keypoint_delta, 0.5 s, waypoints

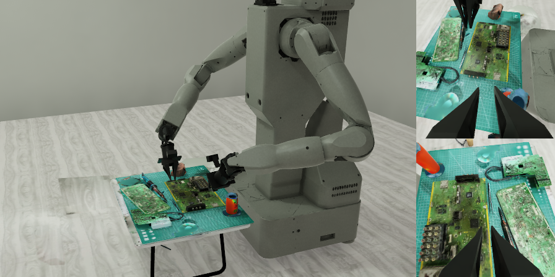R -156 843 1798, 18 79 -58, -96 3 -26, 16. L 20 801 1625, -33 73 60, 87 -1 49, 28. Camera 926, 0 34 94, 100 0 0

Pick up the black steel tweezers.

R506531441498492490507490491 L454496497518498504521498519
